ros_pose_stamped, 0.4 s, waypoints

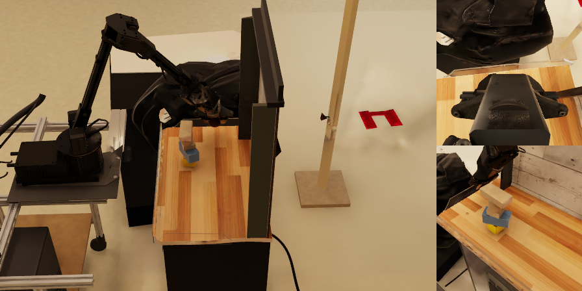R 320 148 56, 10 60 -80, 99 -15 0, 31. Camera 248 -1024 966, 5 76 -65, 100 -7 0
pose: {position: {x: 0.3200, y: 0.1484, z: 0.0562}, orientation: {x: -0.719, y: -0.617, z: -0.243, w: 0.206}}
gripper: {position: 0.0309}

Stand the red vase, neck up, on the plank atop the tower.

pose: {position: {x: 0.3047, y: 0.1199, z: 0.1299}, orientation: {x: -0.722, y: -0.614, z: -0.246, w: 0.203}}
gripper: {position: 0.0241}
